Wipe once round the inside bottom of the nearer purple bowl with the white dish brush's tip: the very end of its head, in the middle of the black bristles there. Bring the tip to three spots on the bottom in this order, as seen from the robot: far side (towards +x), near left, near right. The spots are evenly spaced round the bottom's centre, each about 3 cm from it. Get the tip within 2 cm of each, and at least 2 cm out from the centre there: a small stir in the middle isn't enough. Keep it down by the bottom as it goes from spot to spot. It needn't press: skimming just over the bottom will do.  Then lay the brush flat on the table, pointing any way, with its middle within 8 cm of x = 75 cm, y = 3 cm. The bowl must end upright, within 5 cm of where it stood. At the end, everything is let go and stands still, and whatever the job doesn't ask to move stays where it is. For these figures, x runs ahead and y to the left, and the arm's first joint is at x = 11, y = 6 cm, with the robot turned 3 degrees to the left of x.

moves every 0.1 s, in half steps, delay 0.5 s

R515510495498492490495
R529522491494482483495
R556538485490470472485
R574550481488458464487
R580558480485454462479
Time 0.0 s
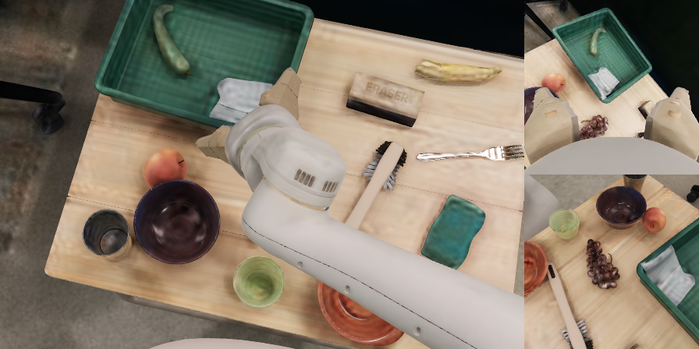C573 R494744347482574565420528447140e563661230

R579562478485450462485
R573566479484448465478
R573568479482448467484
R567570481481444469476
R564570482481442471483
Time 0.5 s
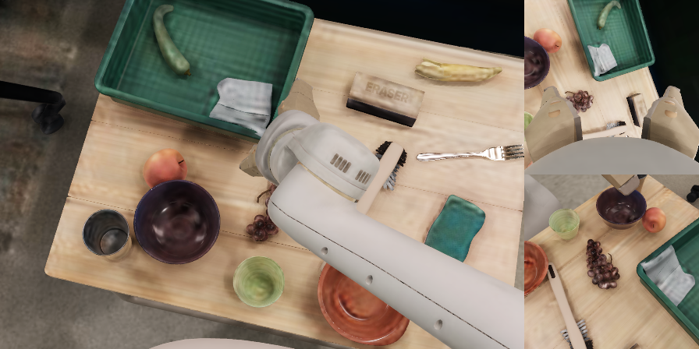C573 R506754343485583554448540424121e566663230

R558574485480442476475
R554578486479440478482
R548584485480440482473
R546588486478440484481
R541596489478440486490
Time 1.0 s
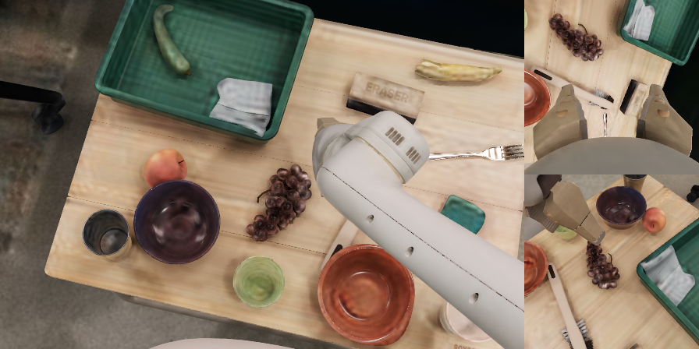C573 R526771337491594534509535407084e572670235

R531600491479442488500
R519610494482458492500
R508618498487470497500
R502592498494484499500
R500562498
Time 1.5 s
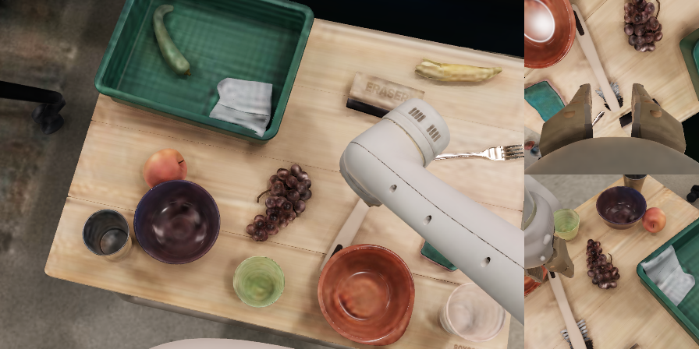C573 R540792332496599511565511425047e577681247

R500530500
R499512496
hold
hold
hold
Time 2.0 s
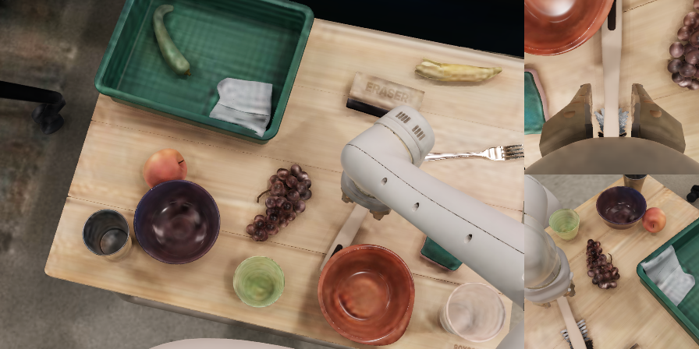C573 R544817331500600500585500447046e580694261

hold
R500512500500502500500
R500522500
R498534498
R498540500
R498532498
R500518498
R500508500500502498460
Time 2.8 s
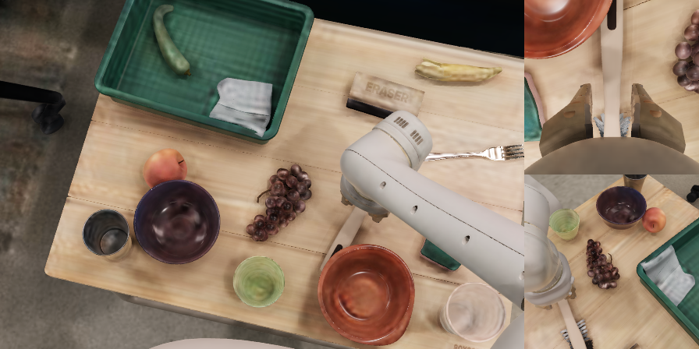C573 R544821331500600500584500446046e580697263

R498504500498502498460
R498502500498500500469
R500502500500500500475
R500502500500500500475
R500500500500500500475
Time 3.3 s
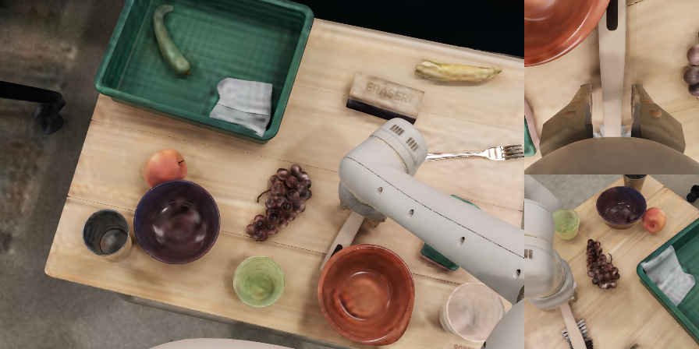C573 R544828331500600500584500446039e581701265

R500500498
R500502498
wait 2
R492482508500506502490
R483464516500514502490
R482420520500514500490
R482386518500510500490
R466372512492508508490
R447376500483506516490
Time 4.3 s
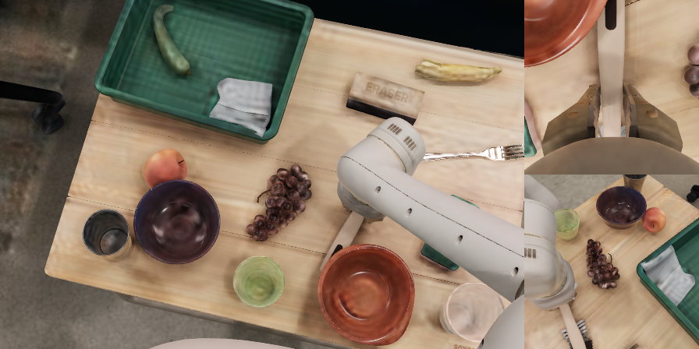C573 R544828331500600499583499445025e580700266

R419398496475506524490
R401416489468508530490
R391434488464508533490
R391440488463508535490
R388446486461508537490e470520558
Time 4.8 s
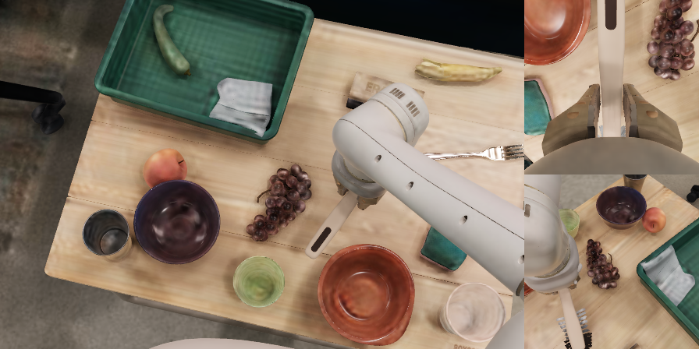C573 R537805332496600493577498436025e576692264

R388450486463508537490e468518556
R390458486463508535490
R390464484461508537490
R385470483462508539490
R385474481464508541490e484560547
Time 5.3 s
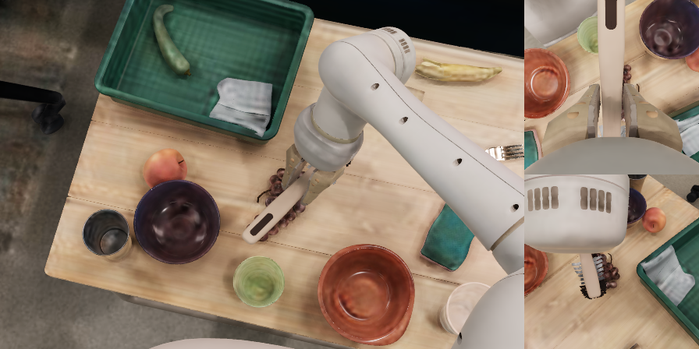C573 R511785327466587463572498431025e572695272

R385480481465508543490e483566543
R391486479464506541490
R414492484472504531490
R438494489481504523490
R470494494490502512490
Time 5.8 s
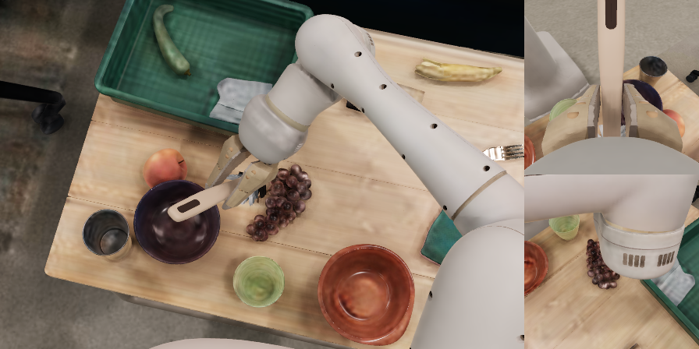C573 R481774322437552442567498426025e566707285

R491498496
R498496500
R498496500
R498496500
R498494500
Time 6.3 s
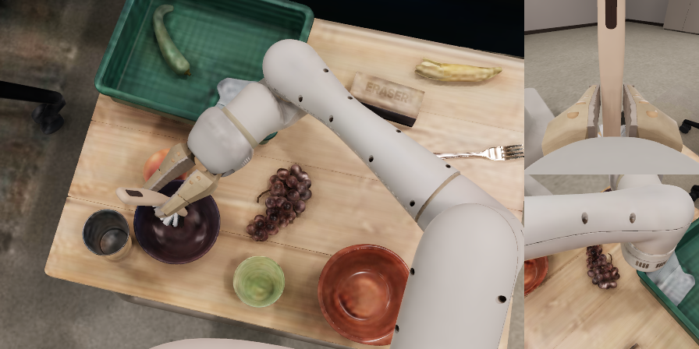C573 R459771319424518437563497423025e563722293

R498494500
R498496500
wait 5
R504532501
R508566500
R518586506
R525584513
R523568521
R521550528
R500528529
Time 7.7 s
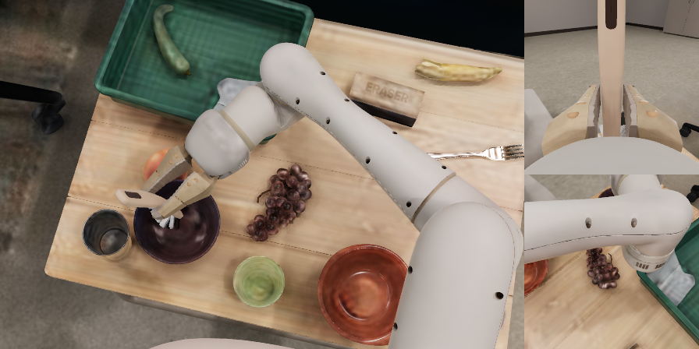C573 R459774318424516437564499423025e563725294

R483516526
R470508513e474494520
R466506502e479488515
R464504487
R467502479
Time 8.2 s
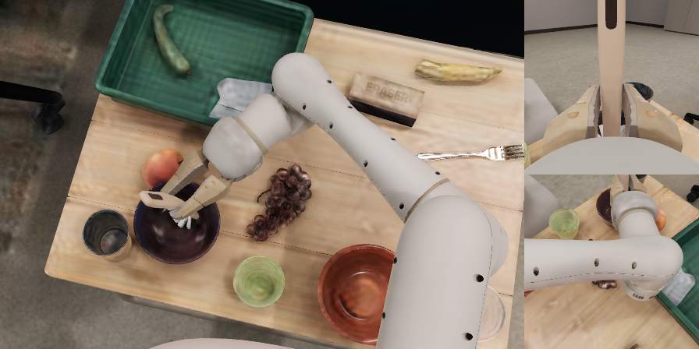C573 R463790323424516437564498423025e561735298

R471502472
R476502466
R485502462
R495502460
R508502461
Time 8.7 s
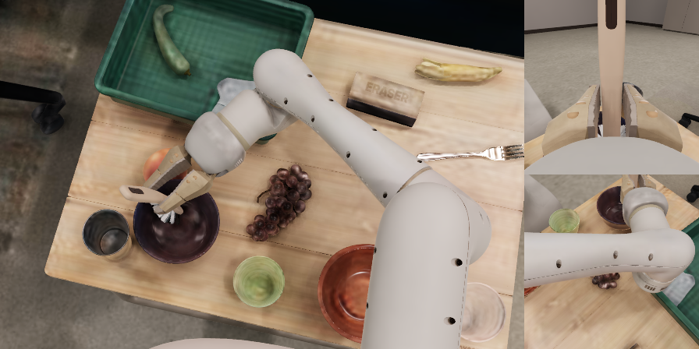C573 R455792325424516437563498423025e556735302

R516502464
R528502471
R536502478
R541502491
R541502499
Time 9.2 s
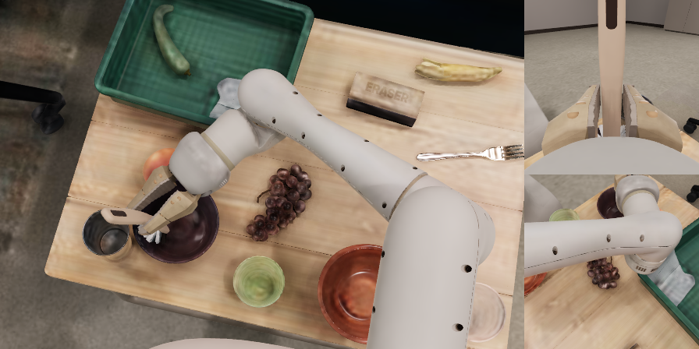C573 R451792316424516437564498423025e558734300

R540504512
R539504520
R533502527
R527502531
R516504535
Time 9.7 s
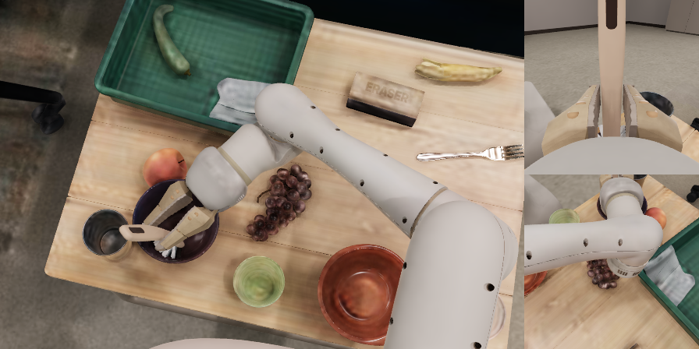C573 R458791311424516437564498423025e564732295

R506504538
R491502535
R480502531
R474486514
R472472496e489468505
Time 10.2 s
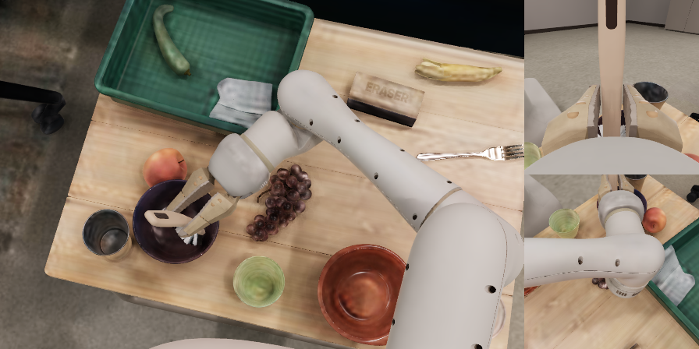C573 R466791317424516437564498423025e565733295

R477444487e501448494
R483428481
R491418488
R496422493
R499456496
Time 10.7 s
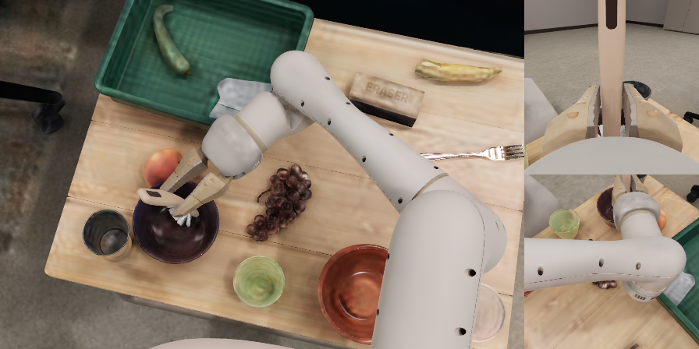C573 R462789324424516437563498423025e560732299

R502490498
R502504498
R502502500
hold
hold
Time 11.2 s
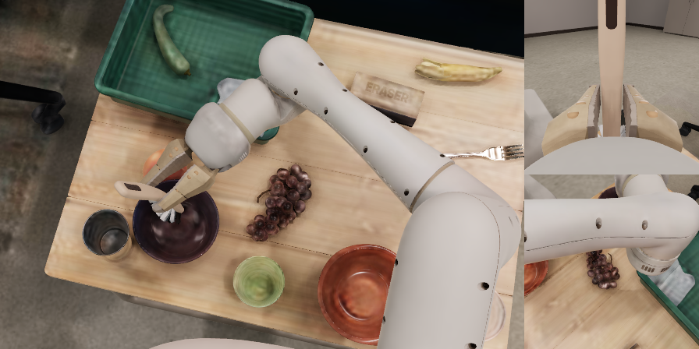C573 R458771321424516437564498423025e560720296

R516502507506496492490
R530504514511490485490
R552504529521478477490
R570508540531470473490
R576508548535468472490
R580512548537468471490e427406521
R580516546539468475490e415386515
R586520546541468472490
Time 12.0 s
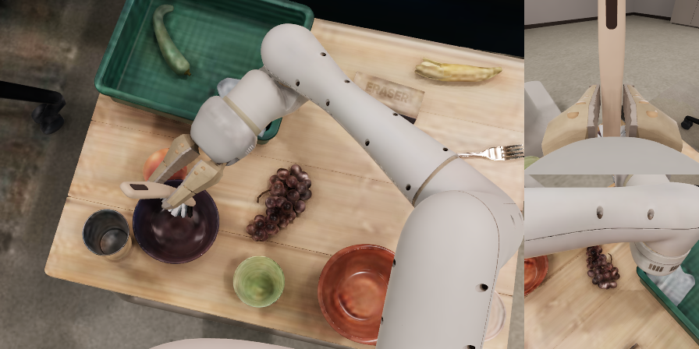C573 R464771322430526433568497427025e558715297

R588528544539468475490
R581528543541466481490e473446488
R579532544542466485490e481444480
R581536543542468485490
R583542541542470488490
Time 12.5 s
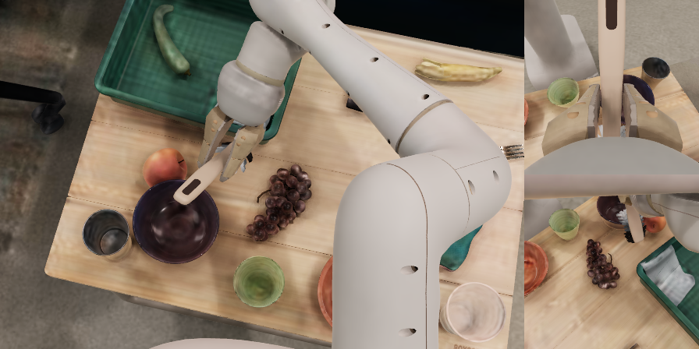C573 R485776334461562432587500451025e543696301

R581540539543468492490
R581544539542468497490
R578548538541468499490
R573568533537472500490e542494466
R564582529533476501490
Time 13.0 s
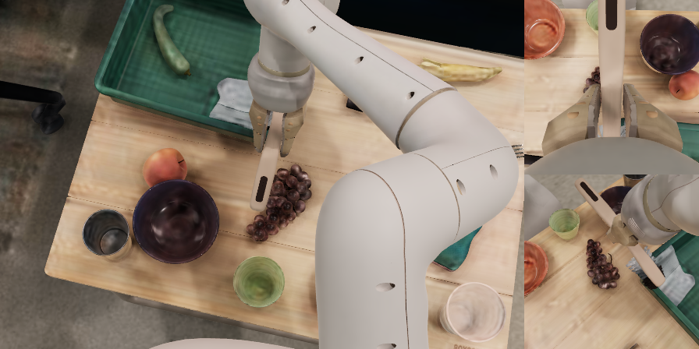C573 R507786346492589456598499480025e539684296

R542602515521484501490
R525616503509492502490
R505602497
R503580495
R504550499
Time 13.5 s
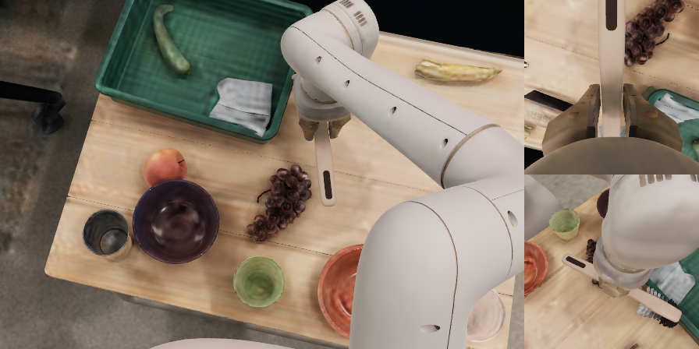C573 R527801358501600493600500508025e549681287

R502534500
R501514504
R501504504
R499498504
R499498504
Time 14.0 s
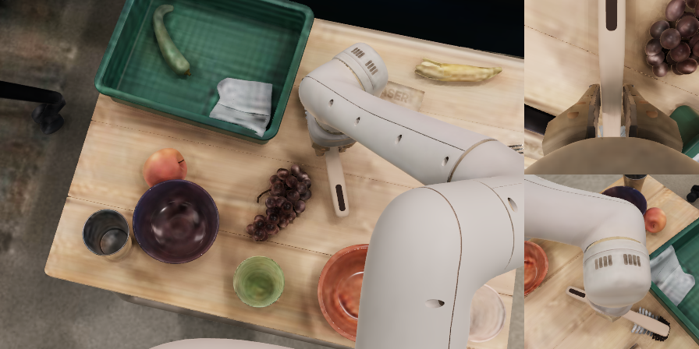C573 R531825359500600500599500514025e552690292

hold
R500498502500500500521
R502498500500500500521
R502494500500500500516
R502490500
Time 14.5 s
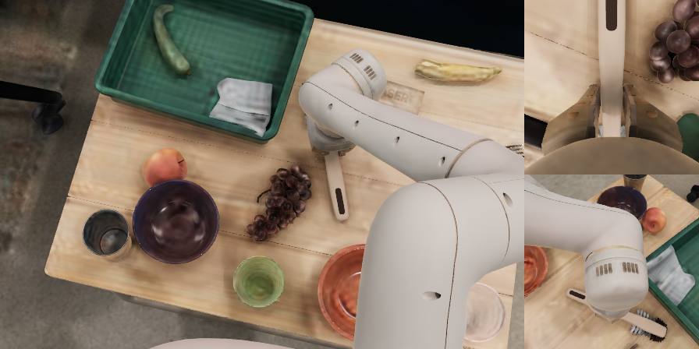C573 R531828359500600499599500514025e552692293

R502462500
R502436498
R502410500
R502398498
R500404502502500500526
R499416504502500500526
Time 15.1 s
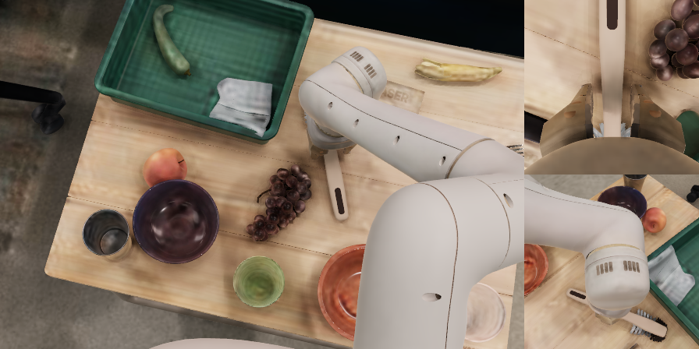C573 R531826360500600499599500514044e552691292

R500446502500500500514
R500470502
R500488498
R498494500
hold
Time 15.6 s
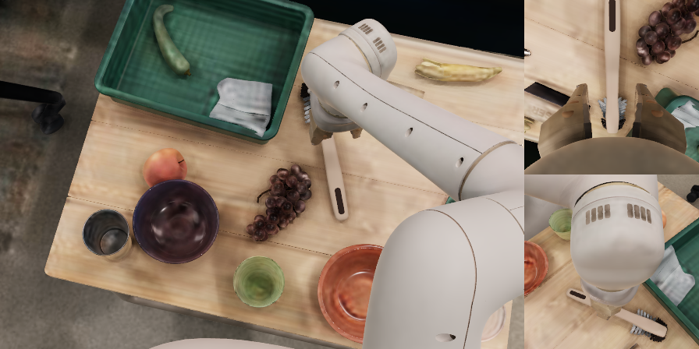C573 R532803359500600499599500514061e553680284

Re508506498
Re508506498
hold
hold
hold
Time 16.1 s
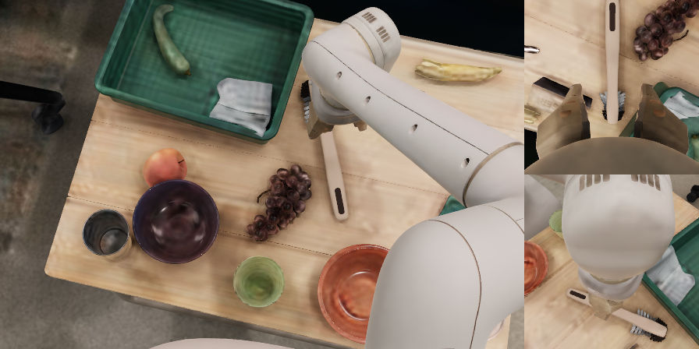C573 R532798359500600499599500514069e553677282

hold
hold
hold
hold
hold
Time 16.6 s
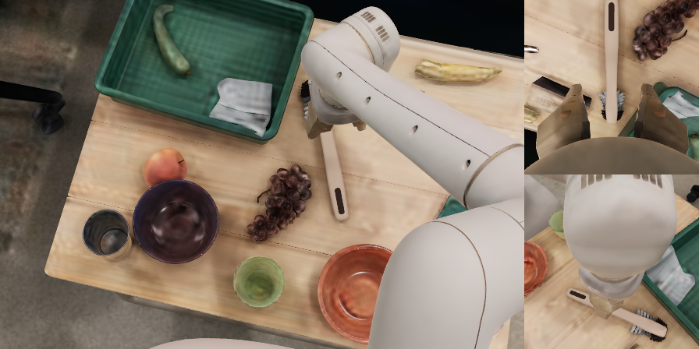C573 R531797359500600499599500514069e553678281

hold
hold
hold
hold
hold
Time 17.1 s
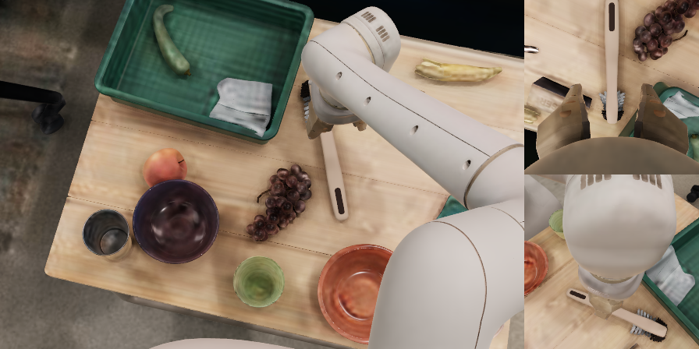C573 R531797359500600499599500514069e553678281

done
